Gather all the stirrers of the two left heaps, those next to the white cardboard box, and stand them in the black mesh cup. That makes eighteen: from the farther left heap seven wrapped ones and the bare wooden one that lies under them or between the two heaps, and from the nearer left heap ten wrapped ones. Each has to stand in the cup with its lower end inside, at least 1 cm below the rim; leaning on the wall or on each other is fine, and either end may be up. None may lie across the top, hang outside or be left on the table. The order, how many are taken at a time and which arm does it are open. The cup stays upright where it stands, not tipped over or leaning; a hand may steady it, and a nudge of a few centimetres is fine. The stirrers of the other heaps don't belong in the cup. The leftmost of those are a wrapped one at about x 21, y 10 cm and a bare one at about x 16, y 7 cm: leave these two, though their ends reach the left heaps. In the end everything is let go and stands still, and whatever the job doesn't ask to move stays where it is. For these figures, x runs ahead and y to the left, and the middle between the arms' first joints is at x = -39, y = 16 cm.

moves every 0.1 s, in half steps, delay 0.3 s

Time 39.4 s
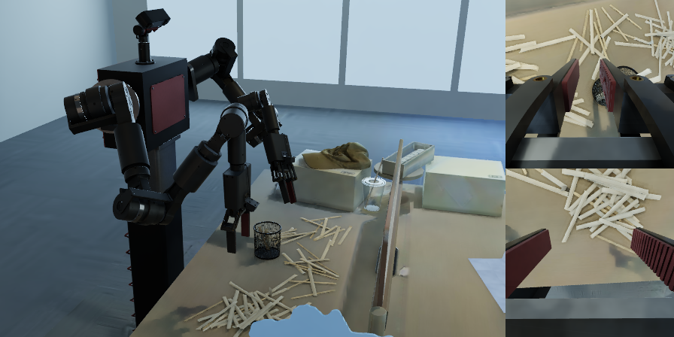C520 R493677585501600502465503406087e441646575 L532685670520584450441470425024e517646786

L525580529526450527500e507454453
L530568536526446525500e504452452
L530554538523442522500e502454457
L533540539519440519500e501454460
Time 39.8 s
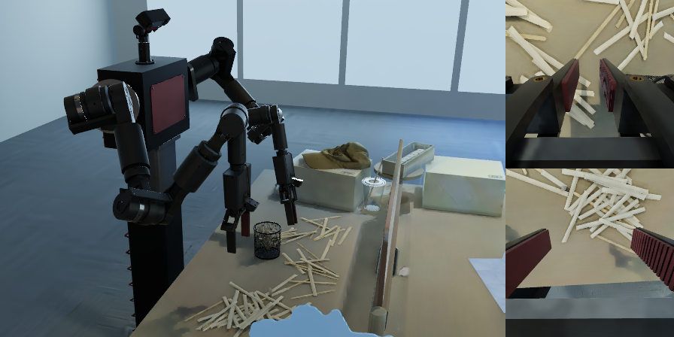C520 R493677585501600502465503406087e441646575 L535703674515594470473475407024e519639778

L532526537518442515500e500456464
L532516536515448512500e497460467
L529506528512454509500e497466473
L523502524509460507500e496470478
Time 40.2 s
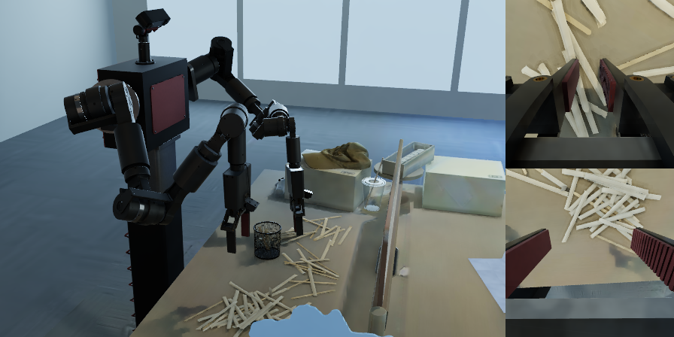C520 R493677585501600502465503406087e441646575 L542714683506600493525492404024e519629769

L516498516506470504500e499478485
L512498509503484501500e500488494
L505498502e499496498
hold
